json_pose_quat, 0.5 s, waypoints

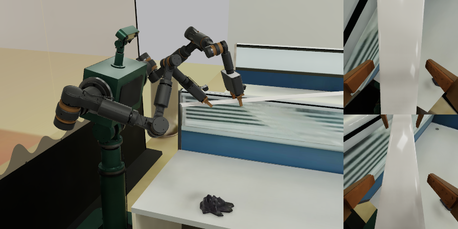R 483 76 343, 59 41 -70, 57 -82 0, 72. L 609 158 338, 24 17 -96, 57 -82 -1, 72. Base. Camera 951 -1670 939, -33 88 -34, 94 35 0
{"right": {"position": [0.483, 0.076, 0.343], "rotation": [0.116, -0.880, -0.275, -0.370], "gripper": 0.072}, "left": {"position": [0.609, 0.158, 0.338], "rotation": [0.047, -0.944, -0.295, -0.141], "gripper": 0.072}, "base": [0.000, 0.000, 0.000]}

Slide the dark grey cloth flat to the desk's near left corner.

{"right": {"position": [0.492, 0.050, 0.400], "rotation": [0.117, -0.880, -0.275, -0.368]}, "left": {"position": [0.603, 0.166, 0.385], "rotation": [0.050, -0.944, -0.295, -0.139], "gripper": 0.071}}
